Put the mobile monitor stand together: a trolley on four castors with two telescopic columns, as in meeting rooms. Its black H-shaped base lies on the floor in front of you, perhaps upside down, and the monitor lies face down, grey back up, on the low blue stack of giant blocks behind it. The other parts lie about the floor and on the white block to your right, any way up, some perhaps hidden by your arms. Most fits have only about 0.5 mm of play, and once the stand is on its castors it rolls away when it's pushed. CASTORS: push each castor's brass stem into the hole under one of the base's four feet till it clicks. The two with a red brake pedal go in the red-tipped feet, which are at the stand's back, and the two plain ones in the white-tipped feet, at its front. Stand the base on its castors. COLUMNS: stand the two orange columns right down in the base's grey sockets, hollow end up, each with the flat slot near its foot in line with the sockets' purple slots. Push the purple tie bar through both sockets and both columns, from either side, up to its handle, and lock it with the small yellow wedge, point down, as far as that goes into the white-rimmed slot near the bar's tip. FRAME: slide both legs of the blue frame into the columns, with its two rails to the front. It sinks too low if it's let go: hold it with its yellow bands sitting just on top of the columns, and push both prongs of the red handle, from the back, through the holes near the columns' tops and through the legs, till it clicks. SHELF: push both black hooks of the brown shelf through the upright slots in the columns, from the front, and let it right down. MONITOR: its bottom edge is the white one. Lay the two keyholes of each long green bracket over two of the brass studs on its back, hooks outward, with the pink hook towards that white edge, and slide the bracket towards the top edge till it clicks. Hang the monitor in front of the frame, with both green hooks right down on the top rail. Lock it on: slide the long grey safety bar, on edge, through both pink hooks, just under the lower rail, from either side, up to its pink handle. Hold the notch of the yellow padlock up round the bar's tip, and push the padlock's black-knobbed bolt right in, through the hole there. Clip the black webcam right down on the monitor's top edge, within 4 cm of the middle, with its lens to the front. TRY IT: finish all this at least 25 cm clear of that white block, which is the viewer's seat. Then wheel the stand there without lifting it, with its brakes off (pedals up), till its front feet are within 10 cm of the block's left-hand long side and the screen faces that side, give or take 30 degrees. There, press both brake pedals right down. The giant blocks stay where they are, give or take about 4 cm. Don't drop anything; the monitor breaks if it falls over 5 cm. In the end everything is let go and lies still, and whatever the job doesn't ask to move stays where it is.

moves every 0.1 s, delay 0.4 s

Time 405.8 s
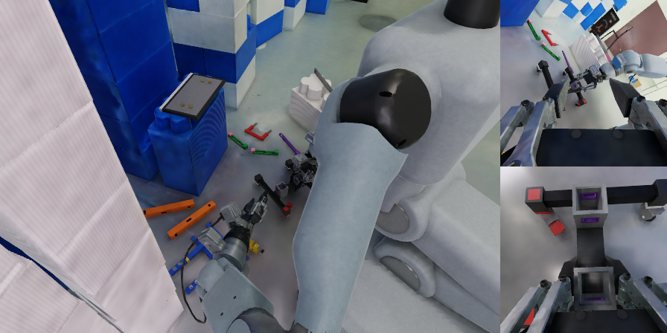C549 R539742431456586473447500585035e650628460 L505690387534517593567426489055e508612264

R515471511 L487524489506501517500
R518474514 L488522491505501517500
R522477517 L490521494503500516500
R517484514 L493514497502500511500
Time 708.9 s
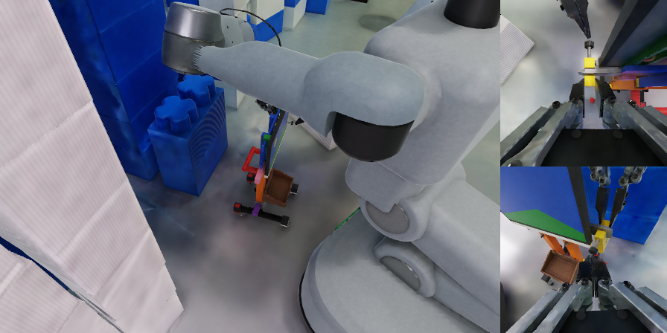C549 R536675448421558481485512598002e651562483 L524675453544589485468500405013e470571386

R496500502
R495499502
R495499502
R495500502
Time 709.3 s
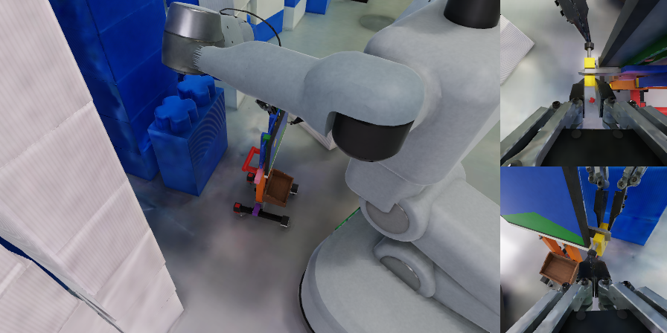C549 R534675448421558481485512598002e650562484 L523675453544589485468500405013e470571386

R496500502
R496500502
R495499502
R495499502
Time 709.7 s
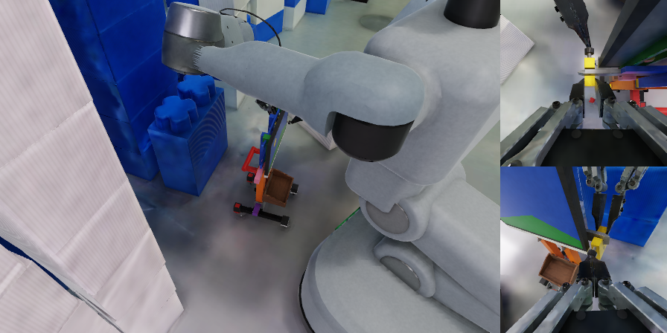C549 R532675449421558481485512598002e648562485 L523675453544589485468500405013e470571386

R497499501
R498499501
R498499501
R498499501
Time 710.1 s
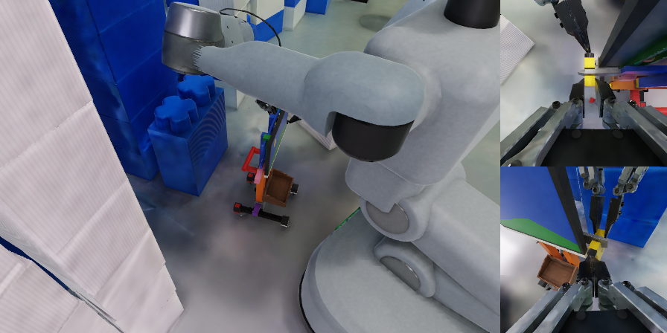C549 R531675449421558481485512598002e647562485 L523675453544589485468500405013e470571386

R498499501
R499498501
R499498501500501500505
R499498501500501500505
R498498501
R498498502
R498498502
R498498502
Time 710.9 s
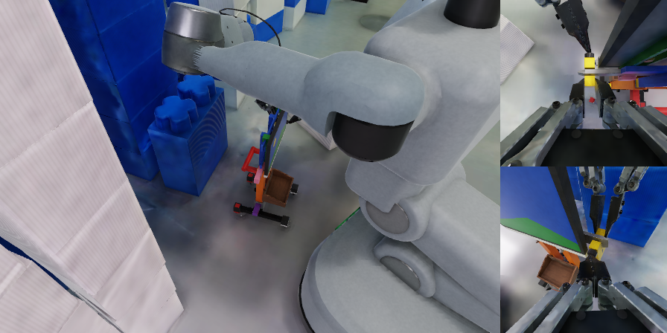C549 R531675449421559481485512598002e646562485 L523675453544589485468500405013e470571386

R498498502
R498498502
R502498500 L501500500500500500514
R506498499 L501500500500500500514
R513491504 L493487502500499501513
R520486508 L483475504500499501505
R513482520 L478473505499494502500
R505482527 L479480503498489504500
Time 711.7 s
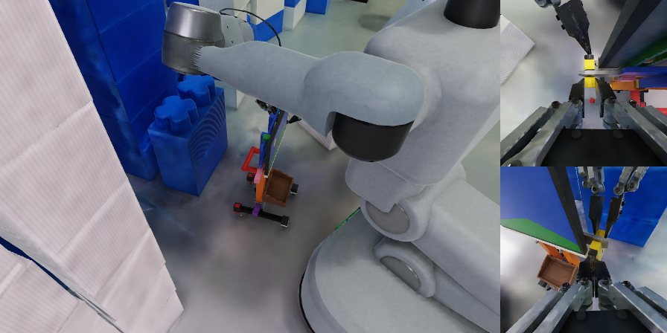C549 R531675449421558481486512598002e649561484 L524675453544588485468501405022e470570385

R500489522 L486490500498492503500
R492495522 L488493498498491503500e497485494
R485498525 L486494496496486504500e496483491
R486499523 L484496496497489505500
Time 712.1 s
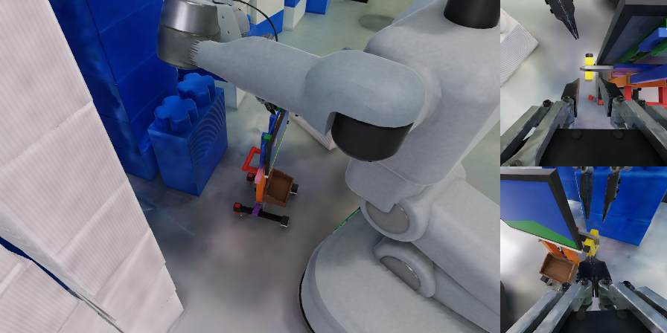C549 R536668456421558480485513598002e656559481 L519665454544589487476498403026e469566383

R482508513 L485497496497490504500
R475515506 L485496495496487504500
R477514504 L484496496497488504500
R490509503e489508505 L483496495496487505500
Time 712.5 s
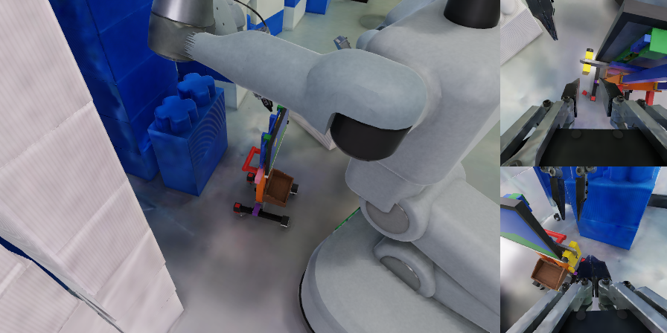C549 R531666465421558482486512598002e653557482 L516662454542590490490494401026e467561380

R499505501e500505501 L481496493495484506500
R502503499 L477496492495483507500
R503502498 L476496490494483507500e497484488
R502502498 L474498487494483508500e497484489
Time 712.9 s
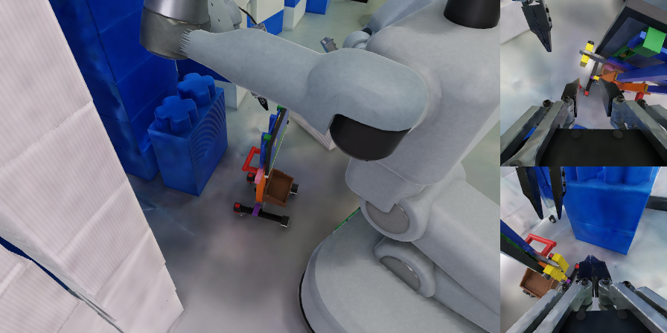C549 R523670468421558481486512598002e645558485 L512660452540591493508489401026e465558377

R502502499 L470500485494483509500
R502502498 L469505480494486509500
R502502498 L469509477494488510500
R502502498 L476508481495492507500
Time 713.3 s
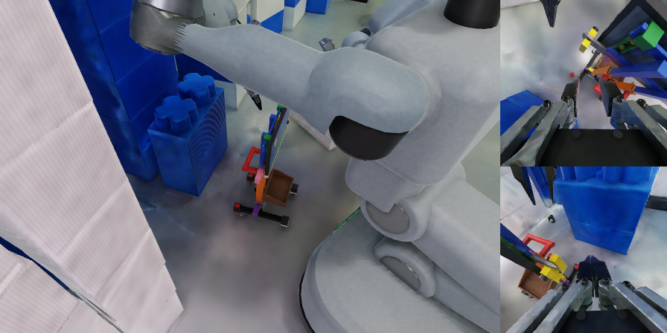C549 R523670468421558482486512598002e644559485 L505658449533594495534483408026e464553372

R502502498 L479510480496496507522e502487497
R502502498 L475514475496498508522e503485497
R502501499 L473517470495499510516
R502501499 L482511481497499506505
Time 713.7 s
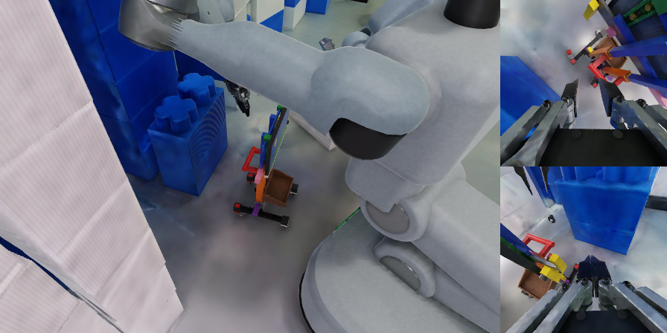C549 R523670468421558482486512598002e644559485 L495660442523597492551481416026e463549368

L485511481498501505500
L481516476498504507500e502489498
L479520469497505508500e503488499
L485513479498503505500
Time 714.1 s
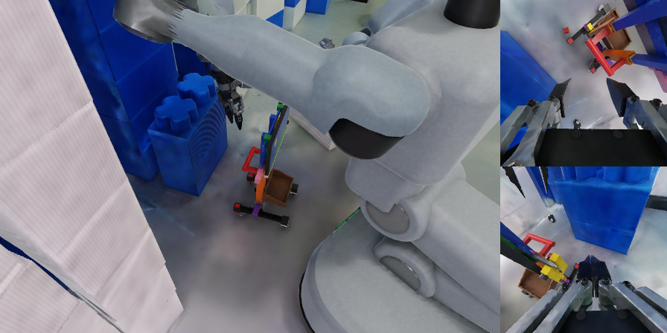C549 R523670467421558481486512598002e645559485 L488665433514598488554482418048e463545367

L486513480499504505500
L482517476499507507500e502493499
L483521469498508507500e503492500
L487513479498505504500
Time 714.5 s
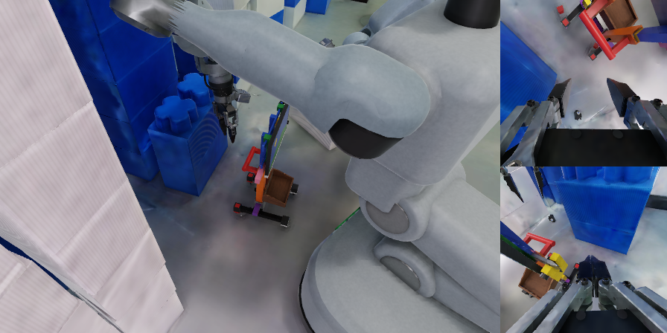C549 R524670467421558481486512598002e645559485 L483671425506599485551484415048e464543366

L487513479499505504500
L482517477500507506500
L483521468499508506500e501497500
L489514478499506504500e504494505
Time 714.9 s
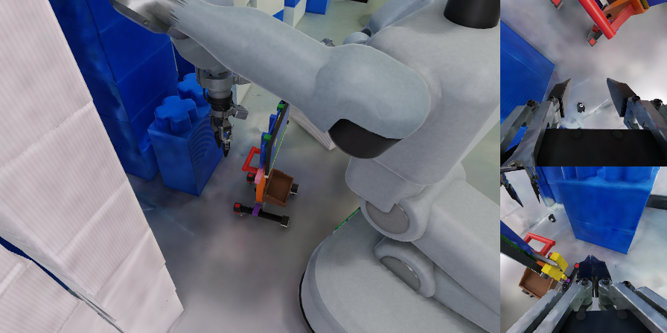C549 R524670467421558481486512598002e645559485 L478678416497599484544487411048e464541365

L486513478498506505500
L481517478500508506500
L480522471499508505500
L487515478499505503500
